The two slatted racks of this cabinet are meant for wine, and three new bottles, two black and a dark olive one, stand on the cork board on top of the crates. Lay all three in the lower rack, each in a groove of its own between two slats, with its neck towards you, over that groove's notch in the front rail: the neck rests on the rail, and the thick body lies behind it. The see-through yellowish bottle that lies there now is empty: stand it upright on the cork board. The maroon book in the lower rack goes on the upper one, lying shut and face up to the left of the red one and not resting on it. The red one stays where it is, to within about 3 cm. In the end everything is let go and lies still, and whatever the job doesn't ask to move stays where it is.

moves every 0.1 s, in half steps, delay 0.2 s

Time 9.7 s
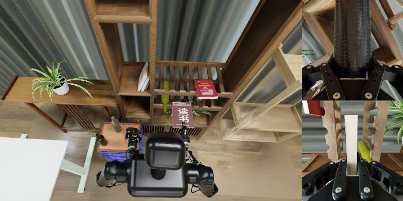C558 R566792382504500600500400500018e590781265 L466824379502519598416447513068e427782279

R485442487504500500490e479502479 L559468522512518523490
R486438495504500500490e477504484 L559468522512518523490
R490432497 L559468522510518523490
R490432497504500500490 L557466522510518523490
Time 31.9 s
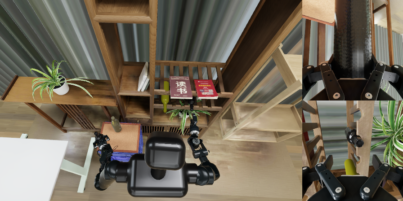C558 R591810407507517598502401517086e598778287 L385847370451550571418500443068e425781274

hold
hold
R494498496500498500469 L512488503
R491496491500496500469 L522480506
R483494483500494500480 L541470509
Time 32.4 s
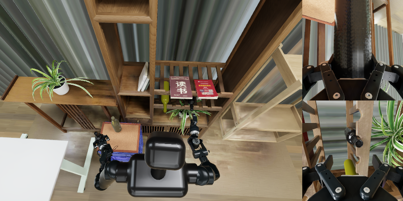C558 R591810407507517598502402517081e598778287 L385846370451550571418499443068e425780274

R475492478500492500500 L553462510
R471492478500492500500 L561458512
R473492478502492500500 L559458510
R474492476502492500500 L561460510
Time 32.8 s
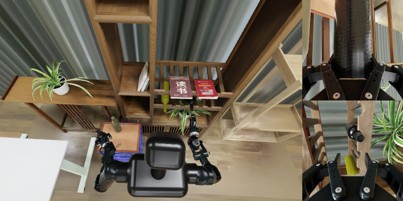C558 R587808403503517599501401517056e599778284 L392838372450550571418499443068e426780272

R474492476500492500500 L561460512
R472492476500492500500 L561464512502506502490
R474492476502492500500 L563464514504508506490
R474492476500492500500 L565468515503510510490
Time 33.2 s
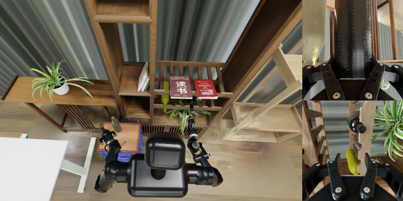C558 R583806399498516599500401516056e600777280 L402831374450550571418499443068e427781271

R471492478500492500500 L569468517503514512490
R471492478502492500500 L569474515505516514490
R474492476502492502500 L569476515505518516490
R474490476500492502500 L571480515505520520490
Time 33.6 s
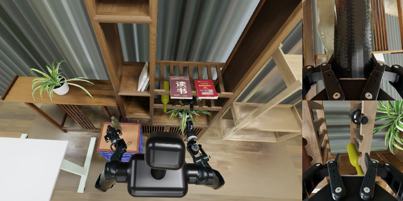C558 R577804395493515599499401515056e602776277 L414823377451544575415493449068e428781272

R472490476500492500500 L571480517506522524490e528510500
R472492476502492500500 L571484515506524524490e532512496
R474494476502492500500 L572492509504522524490
R473492478500492500500 L571490511504522526490
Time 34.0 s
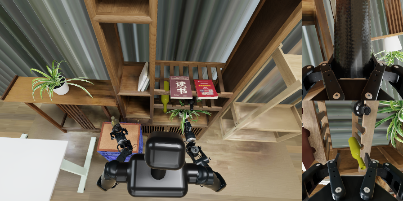C558 R571801389487514598499401514056e603775273 L429817381457530585410478463068e430783274

R471490478500492500500 L573486515506524524490
R472490476502492500500 L571484515506524526490
R474492476502492502500 L571484513506524526490e517506509
R474492476500492502500 L571484513506524526490e517506509
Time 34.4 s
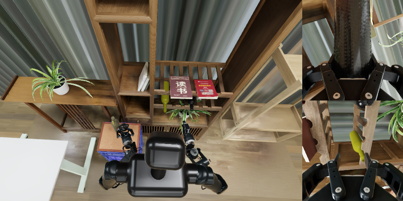C558 R566799385481513597498401513056e604774270 L443813384468519593411462477068e433784275

R472492476500492500500 L571488513506522526490
R472492476500492500500 L571486515506522526490
R474492476500492500500 L573484515506524524490
R474492476502492500500 L571484513506524526490
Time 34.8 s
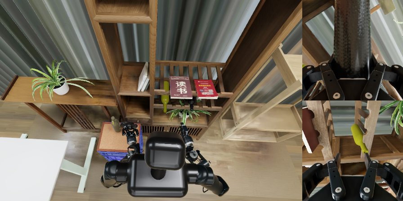C558 R561797380476512596498401512056e605773267 L457810387481508598418444489068e435784278

R474492476502494500500 L571484513506524526490
R473492478500494500500 L571484513506524526490
R471492478500492502500 L571482515506524526490
R471492478502492502500 L571482515506522526490
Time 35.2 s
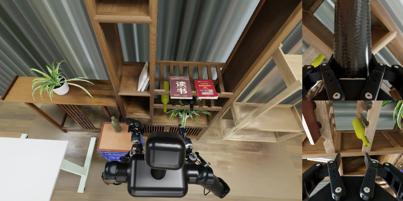C558 R556795376472511595497401510056e605772265 L472806390497501600430429499068e435785283

R471492478502492500500 L569482513506522526490
R469494482500492500500 L571484513506524526490e491492545
R469494482500492500500 L571482513508524527490e491490549
R469494484502492502500 L569480515508524529490
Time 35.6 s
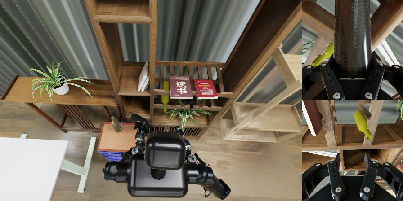C558 R550793372467510594497400509056e605771263 L486802392514498599446416506068e435784289

R469496484500492502500 L569482515506524528490
R467496484500492500500 L569480515508524527490
R467496484502492500500 L569478513508524527490
R481498491 L540488507505512516490
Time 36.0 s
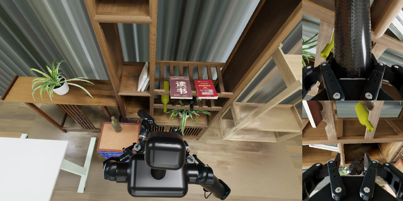C558 R544792369462509592497400508056e605771263 L501799395532498595466407510068e434782298

R480500495 L536486506505510512490
R476500494500496502500 L544490507503514516490
R476498494 L546486507505516516490
R486498497 L526490504503508508490
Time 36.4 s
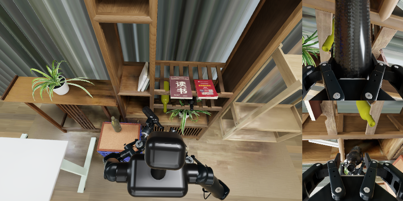C558 R540791367459508591497400507056e604772263 L510796397543500590480402509068e434781305

R486498499500496500500 L520494503503506508490
R486500499 L524496504503508510490
R486500497 L526492504501508508490
R488500497 L520494503502506506490
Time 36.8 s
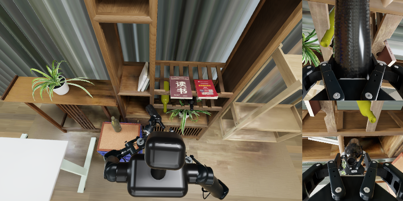C558 R537791366457508590497400507056e603773263 L515795398549502587489401508068e435779309

R490500499500498500500 L520494501502506504490
R490500499 L518496501502504504490e500488522
R488500497502498502500 L518496501502504504490e500486524
R488500497 L516496501502506506490
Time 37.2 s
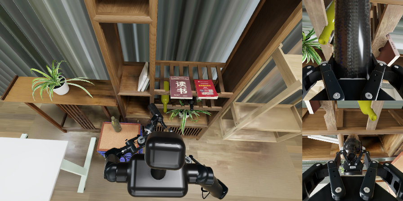C558 R535791366457508590497400507056e603774264 L519794399553503585494400507068e435778312

R494500500 L508498503
hold
hold
hold
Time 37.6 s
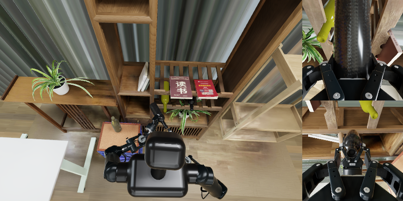C558 R534791366456507590497400507056e602774264 L521793400555504583497400507068e435776315

hold
R487502517
R480504531500498500500
R482500527
R486500523
R489502521
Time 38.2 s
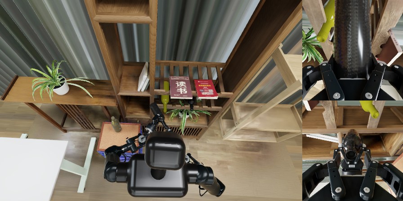C558 R531792370455507589497400506056e600776267 L521793400555504583497400507068e435776315

R491500519
R491500515
R493500514
R493502514
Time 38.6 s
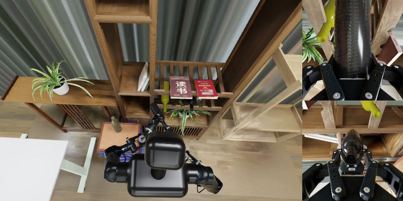C558 R529792374455507589497400506056e598778271 L521793400555504583497400507068e435776315

R493502514
R495500514
R497500508498500500460
R500500504500500500460
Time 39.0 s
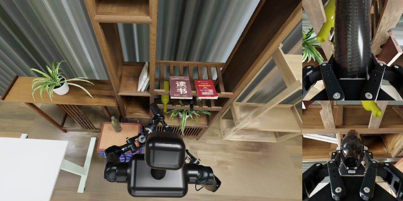C558 R528792376455507589497400506056e596779273 L521793400555504583497400507068e435776315

R500498500500500500460
R500502500498500500470
R500502500500500500470
R500502500500500500470
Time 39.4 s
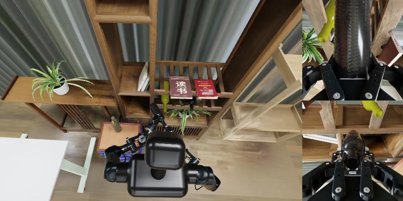C558 R528792377455507589497400507030e596780274 L521793400555505584498400507068e435776315

hold
hold
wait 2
L502498498502500500520
L502498498502500500520
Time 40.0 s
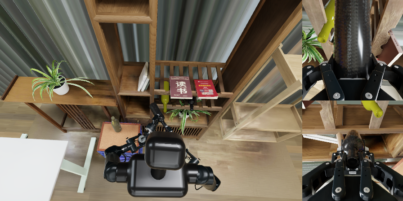C558 R528792377455507589497400506030e596780274 L521793400555505584497400507068e435776315

L500502498500500500517
L496508502
L494510502
L494510502
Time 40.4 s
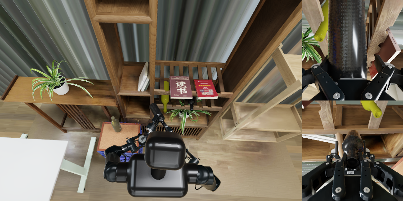C558 R528792377455508589497400507030e596780274 L522792399555503583496400505087e436776315

L494510502
L501514490
L506518478
L507516458
L500516448
L488518445
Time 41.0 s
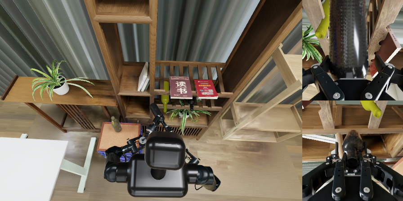C558 R528793377455508589497400507030e596780274 L524792396555502583496400505087e436777314

L478518448496496502500
R528498504502510500490 L463522459494492496500e478516446
R558498508502520500490 L452524467492492493500e478516438
R572502509502524500490 L439530482489486489500
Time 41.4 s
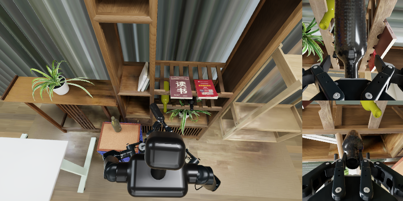C558 R529792377456507590497400507030e596780273 L522793385555501584494400505087e432779307

R572500507502522500490 L437532490487484483500
R570502507502522498490 L432538499485480479500
R572500509502524498490 L429542505485478479500e500510448
R570500509502524500490 L429546507483478479500e501510450
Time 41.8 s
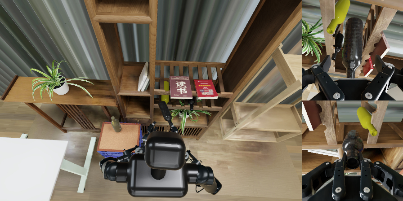C558 R542792379471506596499400506030e596779269 L512796381547500588481402511087e429781297

R570500507502522500490 L429546505484478475500
R570504507502522500490 L431542505486480477500
R572504509502524500490e481506483 L431544505484480477500
R563504516500520500490e477510490 L429542505484478477500
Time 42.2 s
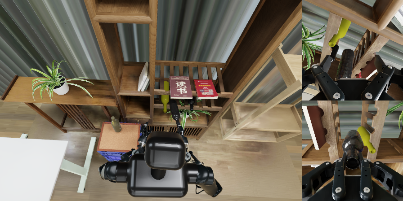C558 R557792380488505599500400505030e596779266 L498802382534500594460409515087e429782289

R555506522500518500490 L430544503483478479500
R542508531500514498490 L432544503484480477500
R533508540502510498490 L432544503484480477500
R520510554502506500490 L432542503485480479500
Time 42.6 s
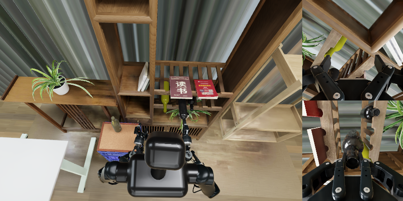C558 R569794384502504600501400504030e592780266 L485808384521505598441421516087e429783284

R512512561 L432542503486480477500
R505510567 L430542503484480477500
R505510569 L430540501484480477500
R503510568500500498490 L432540501486480477500
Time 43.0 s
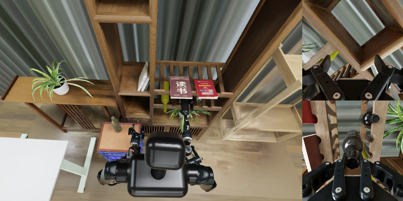C558 R573797395506504600501400504030e590782275 L472814385508511599424436513087e428782281

R505510569 L434540501484480477500
R505510569 L434542501484480475500
R503510570 L436538502486482475500
R503510570500500500490e493482576 L434542499484482477500e486494499
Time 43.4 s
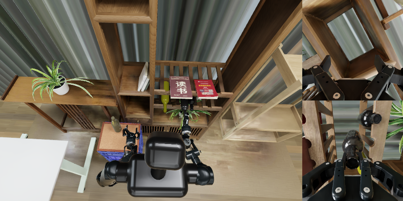C558 R573800408506505600500400505030e587783288 L459820386497520598412453507087e428782279

R503510568e493476578 L434540499484482475500e486494501
R504512564500500498490 L434536501486482477500
R500516558 L434538501486482477500
R499522548496500500490 L434542497485482479500
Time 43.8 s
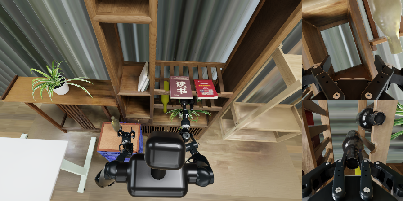C558 R574804420506505600501400505030e585780301 L448826387490529595405470499087e426781278

R503524542 L434540497487484481500
R502528528494500500490 L440538496489486481500
R501528514492500499490 L448534496491488485500
R501526508 L460528497491492489500
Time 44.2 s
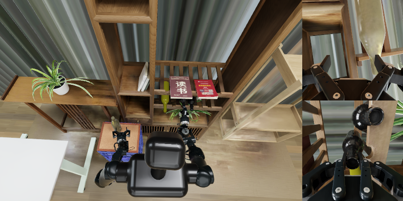C558 R574810431506508600501400508030e577775314 L434833388483540590402488487087e426781278

R502512506 L476518496494496494500
R500506502e504494506 L478516496494496496500
R502506498 L478520494494496494500e488494505
R502506500 L478518496494496494500
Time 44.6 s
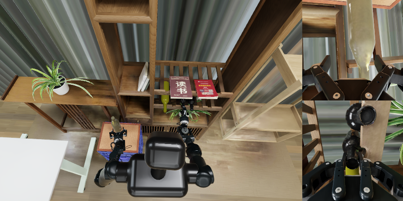C558 R574813432506510599501400509030e573772319 L427837388481545587402494482087e425781279

R502506500 L482518495494498496500
R502504498e508502497 L484516495494498496500
R502504498e510502497 L482514495496498496500
R502506498 L484514497496498496500
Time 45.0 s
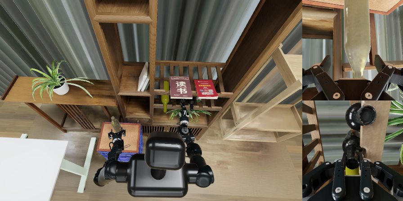C558 R574813432506510599501400510030e574771319 L424839388481547586402498479087e424780280

R502506498 L484514495494496498500
R502504500 L490510495
R502506500 L494508496
R502504500 L496508496
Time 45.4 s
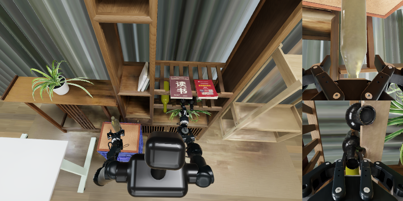C558 R574813432506510599501400510030e574771319 L422840388480549585403500477087e423780280

R502504498 L496508496
R502506498 L496508496
R502506498 L496508496
R502504498 L498506498
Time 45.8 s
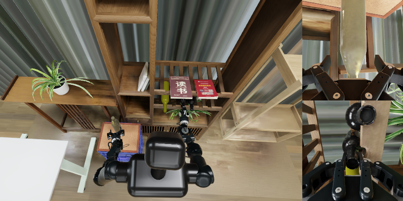C558 R574813432506510599501400510030e574771319 L421840388480549585403500477087e423780280

R502506498
R504506498
R504504500
R502504500
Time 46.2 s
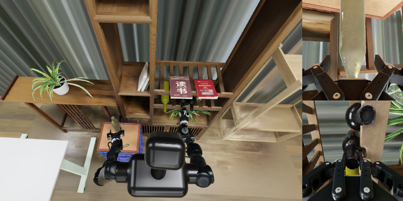C558 R574813432506510599501400510030e574771319 L421841387480550584403500477087e423780280

R502504500
R502504498
R502506500496500500515 L495510516
R504508500496500500515 L490520533
R504508502496500500530 L489524547
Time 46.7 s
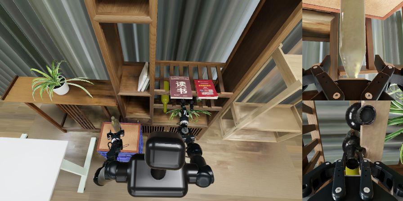C558 R574813432506510599501400510030e574771319 L421842388480550584403500477087e424780281

R504506504496500500520 L490528553
R502504506496500500529 L490530553
R504506506496502500520 L492530554
R504506504496502500518 L490528553
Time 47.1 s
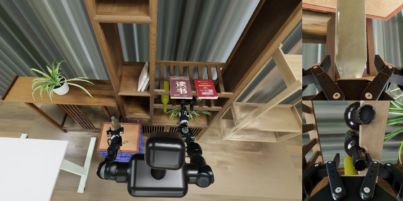C558 R574814433505511599501401511060e574771320 L418846396480550584403499477087e426781290

R504506500496500500509 L492528556
R505506486498500500505 L496516534500500500460
R506508472 L503502510500500500460
R503512452 L502502498500500500460
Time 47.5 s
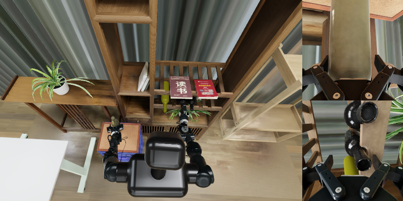C558 R574813434506512599501401512086e574771320 L415853407480550584403500477081e433779308

R502510440 L502502498500500500460
R502510436e558516446 L502502498500500500460
R500508438e551508451
R494502443 L502488498
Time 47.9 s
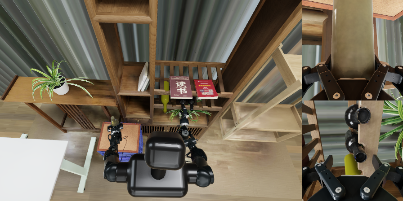C558 R574813425506512599502401512086e583776310 L415853408480550584403500477075e434778310

R495500450 L502478500
R496500464 L498474504
R498500472 L497468508
R500498478 L500466506
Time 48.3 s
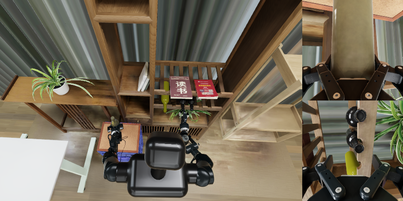C558 R572812414506512599502401512086e591778301 L416852407480552583403500477075e432779307

R499500482 L500468506
R499502486 L500472506
R499504486e497508480 L498476506
R501504486e496510478 L497474508
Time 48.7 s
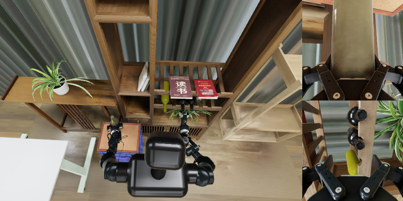C558 R571810411506512599502401512086e593778297 L416848407480551583403500477075e429779303

R503504486 L499474508
R501502488 L499474508
R503504492 L498482506
R504506496 L498486506
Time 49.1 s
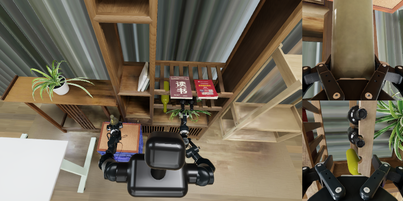C558 R570809408505513599502401512086e592779295 L416845407480551583403500477075e428779301

R504508498 L498490506
R504508498 L499488508
R504506498 L499488508
R504506498 L499488508
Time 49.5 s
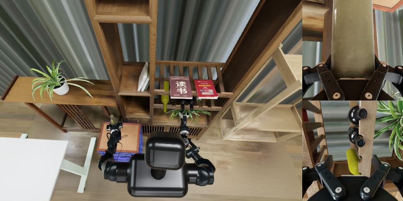C558 R570809408506512599502401512086e593779294 L416844407480551583403500477075e427779301

R504506498 L499488508
R504508498 L499488508
R504508498 L500492506
R504506498 L500494504
R504506498 L500496502
R504506498
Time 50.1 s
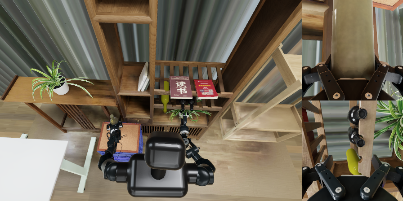C558 R570809408506513599502401512086e593779294 L416843407480551584403500477075e427779301

R504508498
R504508498
R504506498
R501504490498498500469 L512494499504504504490
R497502484498496500469 L526488498505508510490
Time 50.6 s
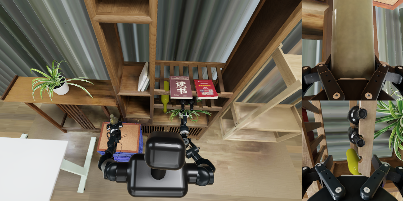C558 R570809408506513599502401512086e593779294 L416843408480550584403500477075e427779301

R494500474498494498480 L551482493507514517490
R488496465498492498500 L567476493511520519490
R489496461498490498500e509504457 L573474491513522521490
R489496461498490498500e505504454 L569476491512518523490
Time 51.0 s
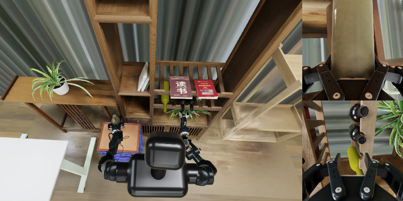C558 R569807404502512599502401512056e595779291 L422839407481544588402491484075e427780298

R493498461498494500500 L571476491511518521490
R491496463498492500500 L573476491511520521490
R489496463498490498500 L569474491513520521490
R487498463498490498500 L569474491513520521490
